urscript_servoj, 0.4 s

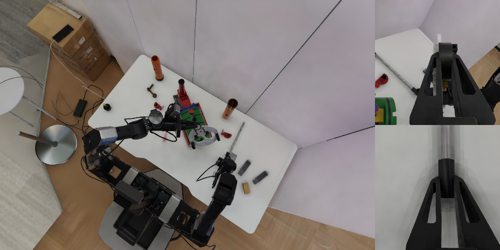R joints 7 134 -33 -54 1 5, 416 -280 20, 69 8 -72, 7 -100 -5, 15. L joints -38 113 -85 -22 -19 -28, 393 -51 392, 54 -83 -12, -70 -52 49, 12. Camera 165 -159 1323, 22 14 -97, 53 -85 0
servoj([0.1192, 2.3381, -0.5711, -0.9431, 0.0096, 0.0831]) # right
rq_move(217) # right
servoj([-0.6665, 1.9745, -1.4757, -0.3872, -0.3251, -0.4925]) # left
rq_move(224) # left

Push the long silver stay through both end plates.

servoj([0.1184, 2.2916, -0.5840, -0.8836, 0.0101, 0.0825]) # right
rq_move(255) # right
servoj([-0.6906, 2.0029, -1.4804, -0.3756, -0.2762, -0.4601]) # left
rq_move(255) # left
